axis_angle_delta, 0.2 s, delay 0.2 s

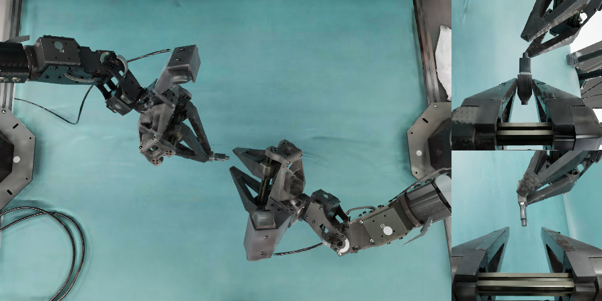R -37 -26 141, 59 70 -41, 67 -13 73, 36. L -12 35 138, -49 -68 -54, -80 12 59, 16. Camera -154 4 794, 21 -1 -98, -2 -100 1

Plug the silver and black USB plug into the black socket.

right position: 0.7 0.7 -4.0; rotation: 0.08 0.99 -0.12 20.1; gripper: 3.6
left position: 0.2 1.0 -5.3; rotation: -0.03 -0.99 -0.16 15.1; gripper: 0.0
